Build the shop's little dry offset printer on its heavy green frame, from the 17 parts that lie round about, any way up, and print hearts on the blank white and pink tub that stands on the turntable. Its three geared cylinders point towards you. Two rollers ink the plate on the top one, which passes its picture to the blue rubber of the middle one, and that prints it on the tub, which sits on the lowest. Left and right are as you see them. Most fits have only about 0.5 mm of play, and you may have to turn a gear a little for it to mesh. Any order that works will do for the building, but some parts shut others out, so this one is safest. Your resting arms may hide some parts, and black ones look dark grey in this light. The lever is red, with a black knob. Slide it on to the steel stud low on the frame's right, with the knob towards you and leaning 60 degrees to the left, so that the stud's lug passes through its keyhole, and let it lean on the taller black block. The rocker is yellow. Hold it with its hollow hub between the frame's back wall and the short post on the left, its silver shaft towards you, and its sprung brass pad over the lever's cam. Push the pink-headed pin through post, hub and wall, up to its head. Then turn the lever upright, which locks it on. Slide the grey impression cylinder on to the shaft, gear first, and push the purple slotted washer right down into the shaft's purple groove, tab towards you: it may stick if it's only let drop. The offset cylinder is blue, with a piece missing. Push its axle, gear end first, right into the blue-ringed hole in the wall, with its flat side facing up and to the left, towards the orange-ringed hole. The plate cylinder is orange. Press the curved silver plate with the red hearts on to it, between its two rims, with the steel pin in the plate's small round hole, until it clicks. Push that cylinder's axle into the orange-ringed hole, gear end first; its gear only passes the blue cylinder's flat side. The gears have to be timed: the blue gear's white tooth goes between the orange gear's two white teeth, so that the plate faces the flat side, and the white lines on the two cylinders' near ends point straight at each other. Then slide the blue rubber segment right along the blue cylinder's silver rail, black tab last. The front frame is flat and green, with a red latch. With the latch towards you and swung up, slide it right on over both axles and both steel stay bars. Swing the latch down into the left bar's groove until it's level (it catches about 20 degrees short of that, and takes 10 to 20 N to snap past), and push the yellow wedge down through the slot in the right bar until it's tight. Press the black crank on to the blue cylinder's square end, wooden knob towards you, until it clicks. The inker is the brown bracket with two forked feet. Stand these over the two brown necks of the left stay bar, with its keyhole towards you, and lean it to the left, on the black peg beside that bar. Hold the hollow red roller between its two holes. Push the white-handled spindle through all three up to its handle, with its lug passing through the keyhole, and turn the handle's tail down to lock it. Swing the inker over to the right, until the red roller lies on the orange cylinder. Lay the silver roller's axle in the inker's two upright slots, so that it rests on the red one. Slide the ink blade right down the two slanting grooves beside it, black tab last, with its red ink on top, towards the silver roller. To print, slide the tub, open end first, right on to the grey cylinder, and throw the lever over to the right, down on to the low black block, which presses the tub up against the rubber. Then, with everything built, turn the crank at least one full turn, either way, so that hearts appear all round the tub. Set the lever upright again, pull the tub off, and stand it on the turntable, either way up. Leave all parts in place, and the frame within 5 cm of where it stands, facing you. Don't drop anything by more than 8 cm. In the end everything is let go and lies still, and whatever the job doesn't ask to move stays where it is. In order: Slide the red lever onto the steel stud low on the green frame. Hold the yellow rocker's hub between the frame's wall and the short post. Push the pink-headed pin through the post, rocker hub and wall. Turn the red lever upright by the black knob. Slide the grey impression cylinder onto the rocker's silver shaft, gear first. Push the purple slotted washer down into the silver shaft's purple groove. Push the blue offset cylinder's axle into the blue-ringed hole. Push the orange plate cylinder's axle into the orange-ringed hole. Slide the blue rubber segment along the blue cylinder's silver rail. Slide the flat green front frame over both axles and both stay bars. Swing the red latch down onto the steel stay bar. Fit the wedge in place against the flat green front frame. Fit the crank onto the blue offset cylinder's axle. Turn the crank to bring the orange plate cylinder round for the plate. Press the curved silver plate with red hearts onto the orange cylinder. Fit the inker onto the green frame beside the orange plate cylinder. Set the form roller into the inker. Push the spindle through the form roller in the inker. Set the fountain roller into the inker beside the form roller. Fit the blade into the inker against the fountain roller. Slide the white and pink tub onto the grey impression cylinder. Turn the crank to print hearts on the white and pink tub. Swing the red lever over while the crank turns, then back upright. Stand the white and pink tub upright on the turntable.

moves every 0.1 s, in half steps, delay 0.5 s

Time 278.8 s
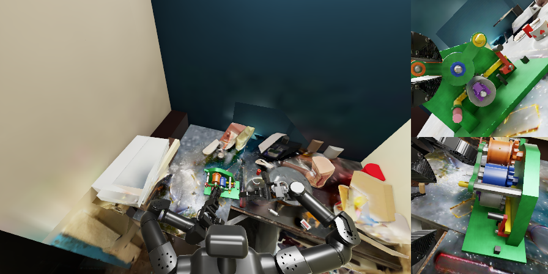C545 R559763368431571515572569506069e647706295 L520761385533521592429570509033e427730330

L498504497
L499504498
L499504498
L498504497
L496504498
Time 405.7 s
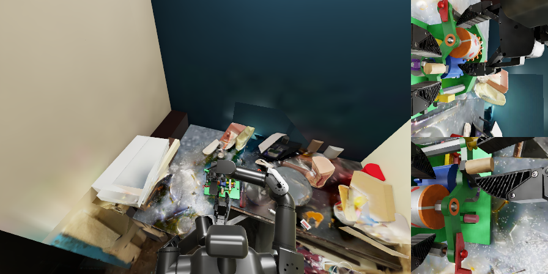C545 R519761400510595530401506515079e588689344 L527758375514526596599500485037e449776286

L474516495493502500500e484502473
L474516495495502499500e483502471
L471518494492502498500
L473516493492502498500
L479510496
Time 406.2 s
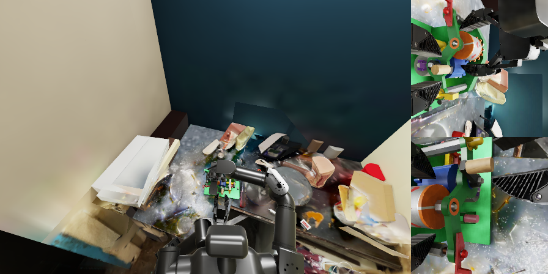C545 R519761400510595530401506515079e588689344 L525759370516528595599499484037e447776283

L480512498496502500500
L476514498495502499500
L470514501495500499500
L474518499495502499500
L474516499496502498500
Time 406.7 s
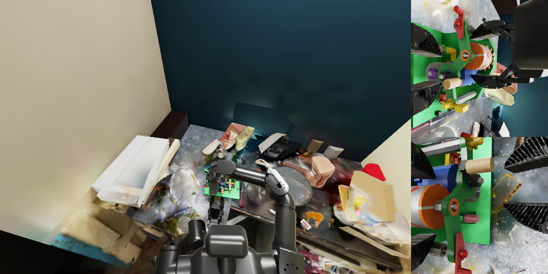C545 R519761400510595530401506515079e588689344 L519762369518533593598497482037e441776278

L471516499495502499500
L473516498493502497500
L472514500495502499500
L472514500
L470510501496502498500
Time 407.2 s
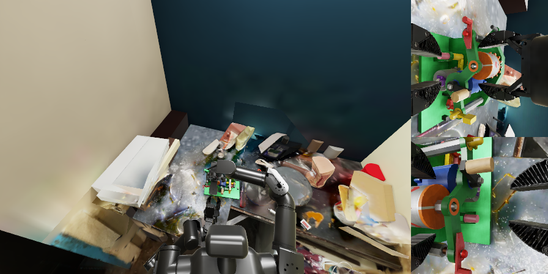C545 R519761400510595530401506515079e588689344 L513766369520537591598494480037e435774275

L471512499
L468512501496502498500
L471514499e457472491
L469512502497500499500e455472492
L472514500496502498500
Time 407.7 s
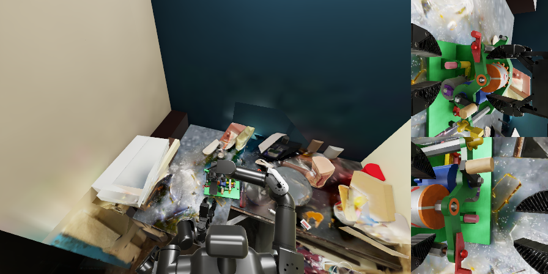C545 R519761400510595530401506515079e588689344 L507769369523540589597491479037e428771271

L470512501496502498500
L468512501496502500500
L469510502497504499500
L469508502
L466510502497502499500
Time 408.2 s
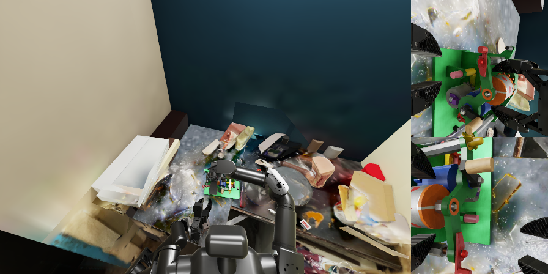C545 R519761400510595530401506515079e588689344 L500771369526542587596488477037e417764267

L469510502496504498500
L465508504
L466508502499502498500
L469508500498502497500
L467508503497504499500
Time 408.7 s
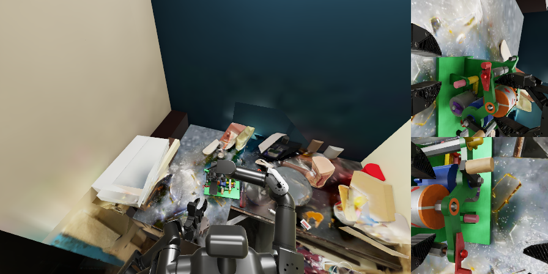C545 R519761400510595530401506515079e588689344 L493773369530544585595485474037e409757263

L468502505499506498500e466452494
L465498507501504497500
L468502505500504500500
L468502505500506500500
L468500505499506498500
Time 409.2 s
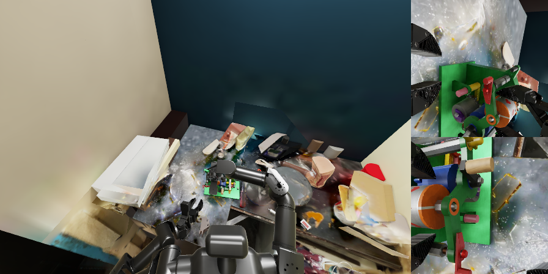C545 R519761400510595530401506515079e588689344 L486774369534544583594482471037e402748259

L465500507499504498500
L467500508501504497500
L450480521504516495500
L432462531508530493500
L434454549513530495500
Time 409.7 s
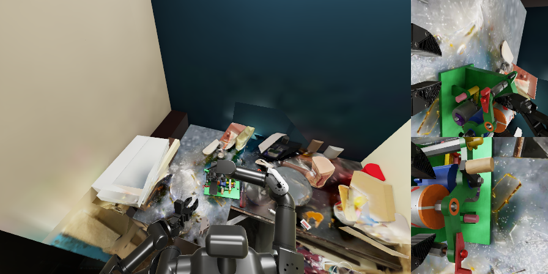C545 R519761400510595530401506515079e588689344 L479773370540543581592480465037e396738256

L457458553513530495500
L479476536508518498500
L487494517
hold
hold
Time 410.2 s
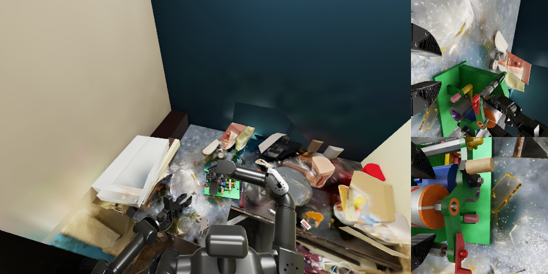C545 R519761400510595530401506515079e588689344 L468766376558536573581476447037e393731254

hold
R499480494
R496460486
R495442473504496514500
R498438462505492527500
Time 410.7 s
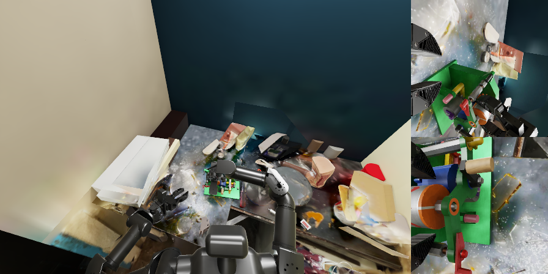C545 R519761400510595530401506515079e589688343 L466763380564533569577478440037e391728259

R504448451503488533460
R503456447503486536460
R506474455503490528460
R506486466502492522473
R502494468500492519485
R503492475501494518493
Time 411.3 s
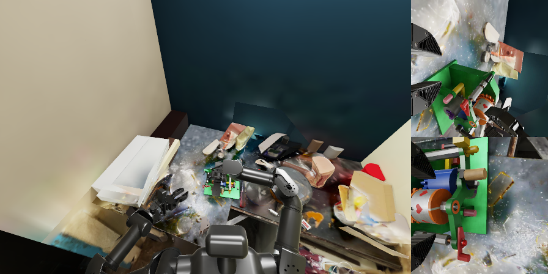C545 R517750392493595532401490509073e599686340 L466763380564532569577478440037e391727259

R502496473501494518500
R503498470500492519500
R505500469498492520500
R505498474499494517500
R505502474499494517500
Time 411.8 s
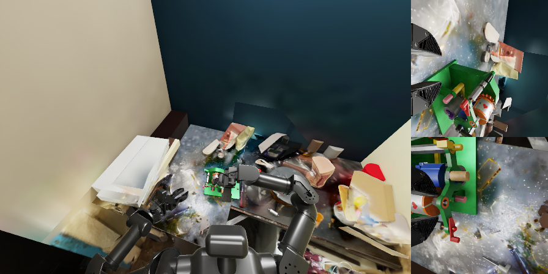C545 R518746383471590532405469501028e616689332 L466763380564532569577478440037e391727259

R502504473500492519500
R504508472500494519500
R505506474499494517500
R505508474498494515500
R505510474497494518500
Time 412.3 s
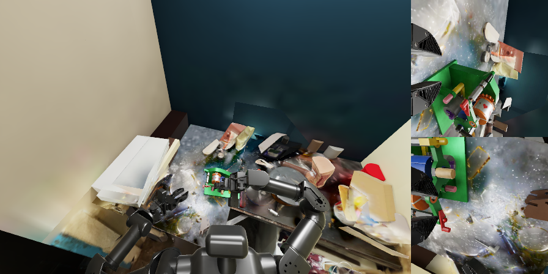C545 R517745376454584529412453495028e626694326 L466763380564532569577478440037e391727259

R504512472497494518500
R505514474496494516500
R505516474496494516500
R506518475496494516500
R505520474496494516500
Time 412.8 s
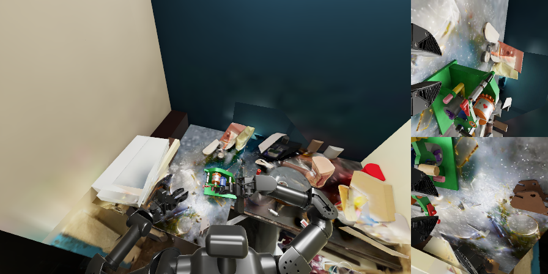C545 R517747369438575524422439490028e633698318 L466763380564532569577478440037e391727259

R505520474496494516500
R505516481496496509500
R504516484496498509500
R502516480497496514500
R506524475495496515500
